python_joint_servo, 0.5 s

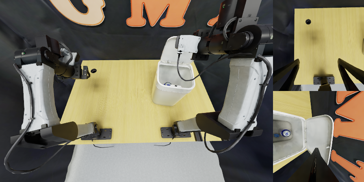R joints 5 85 132 -86 -1 -85, 305 -241 462, 77 8 -63, 63 -4 77, 0. L joints 14 77 97 -83 7 12, 277 315 313, 46 -1 -89, -1 -100 0, 98. Camera -74 6 738, 50 -2 -87, -2 -100 1
right.servo_j([0.086, 1.479, 2.299, -1.505, -0.011, -1.478])
right.gripper.move(0.000)
left.servo_j([0.236, 1.349, 1.697, -1.455, 0.116, 0.213])
left.gripper.move(0.098)

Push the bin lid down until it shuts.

right.servo_j([0.077, 1.623, 2.505, -1.378, 0.021, -1.559])
